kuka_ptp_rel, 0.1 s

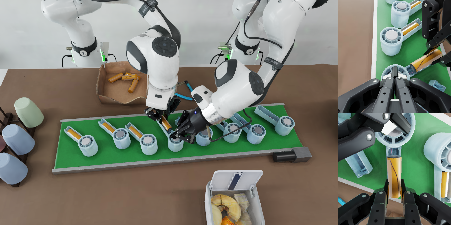R joints 27 19 10 -107 -5 126 12, 497 -33 85, -1 -1 -100, 48 -88 0, 21. L joints 16 35 -52 -109 -16 148 79, 580 7 97, 0 -62 -78, -100 0 0, 0. Camera 1055 -47 880, -59 4 -80, 4 100 2

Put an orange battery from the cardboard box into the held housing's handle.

R: PTP_REL {A1 -0.04, A2 -0.06, A3 0.00, A4 -0.15, A5 0.02, A6 0.22, A7 -0.05}
R: GRIP(36.4)
L: GRIP(0.2)
